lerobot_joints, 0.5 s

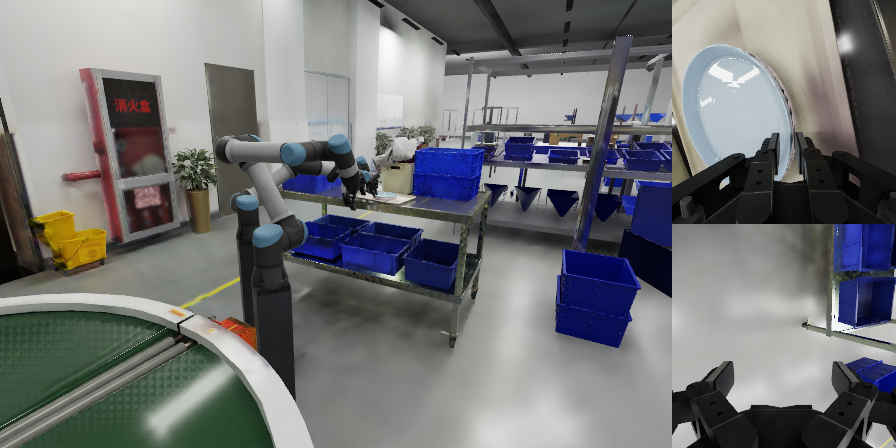R joints -233 -123 121 -89 -58 -178, 370 -352 329, 43 31 -85, 69 49 53, 85. L joints -172 -31 44 -134 -85 82, 928 584 134, 49 15 -86, -82 -25 -51, 16. Camera -220 -1634 659, 34 89 -29, 93 -36 0
{"right_j1.pos": -233.3, "right_j2.pos": -122.8, "right_j3.pos": 121.4, "right_j4.pos": -89.2, "right_j5.pos": -58.1, "right_j6.pos": -178.3, "right_grip.pos": 100, "left_j1.pos": -172.3, "left_j2.pos": -30.6, "left_j3.pos": 44.1, "left_j4.pos": -133.9, "left_j5.pos": -85.1, "left_j6.pos": 81.9, "left_grip.pos": 18}

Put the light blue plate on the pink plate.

{"right_j1.pos": -233.3, "right_j2.pos": -122.8, "right_j3.pos": 121.4, "right_j4.pos": -89.2, "right_j5.pos": -58.1, "right_j6.pos": -178.3, "right_grip.pos": 100, "left_j1.pos": -172.5, "left_j2.pos": -36.9, "left_j3.pos": 49.4, "left_j4.pos": -132.6, "left_j5.pos": -84.9, "left_j6.pos": 81.7, "left_grip.pos": 66}
